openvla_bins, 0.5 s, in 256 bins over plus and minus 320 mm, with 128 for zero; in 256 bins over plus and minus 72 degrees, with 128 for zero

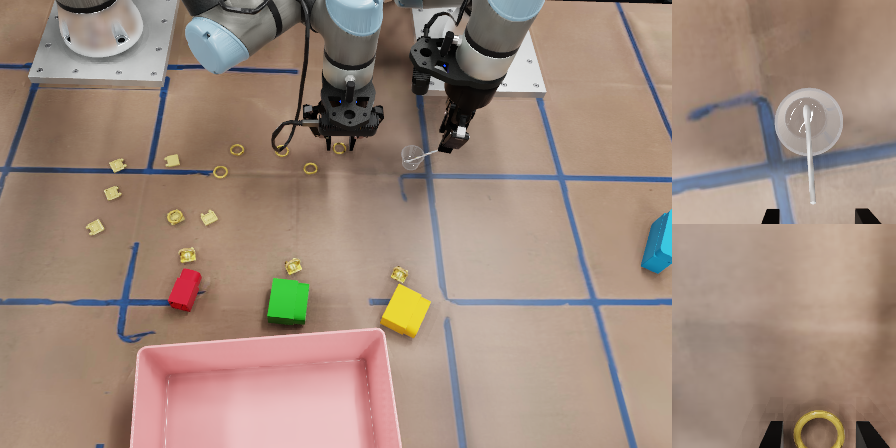R 7 -145 989, -6 48 87, -100 0 -7, 35. L 184 -143 921, -11 48 87, 15 -86 49, 36. Camera 804, 6 -49 -87

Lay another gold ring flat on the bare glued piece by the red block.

128 128 128 128 128 128 87 128 128 128 128 128 128 103
